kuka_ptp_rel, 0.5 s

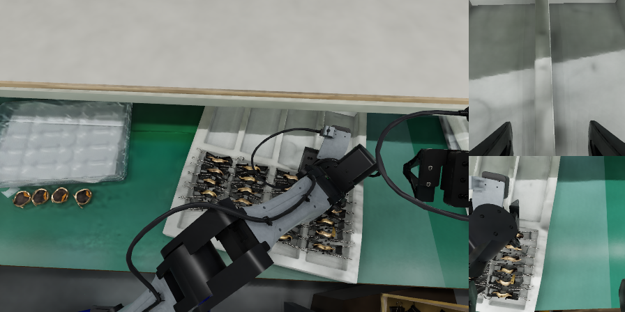R joints -13 76 99 -84 -5 -12, 270 -278 326, 48 -2 -87, -1 -100 1, 98. L joints -53 133 98 -17 -30 -31, 409 -181 61, 72 -14 -68, -20 -98 -1, 55. Camera 112 23 708, 40 2 -92, 5 -100 0

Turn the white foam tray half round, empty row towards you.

L: PTP_REL {A1 1.48, A2 5.01, A3 5.90, A4 -1.07, A5 0.54, A6 0.86}
L: GRIP(49.5)
